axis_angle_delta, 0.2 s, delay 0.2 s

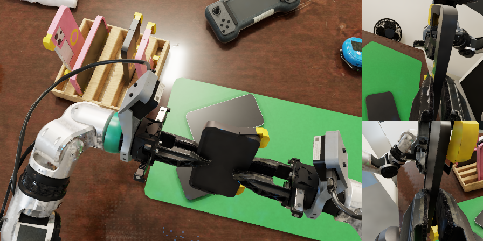R 231 -39 209, 8 100 -1, 92 -8 -39, 7. L 236 23 209, -7 -100 -1, -92 7 38, 10. Camera 120 25 705, 31 7 -95, 22 -98 0

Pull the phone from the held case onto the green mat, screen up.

right position: -0.1 -1.5 0.0; rotation: 0.06 -0.19 0.98 0.3; gripper: 0.0
left position: 0.0 0.5 0.0; rotation: -0.41 -0.13 -0.90 0.4; gripper: 0.0
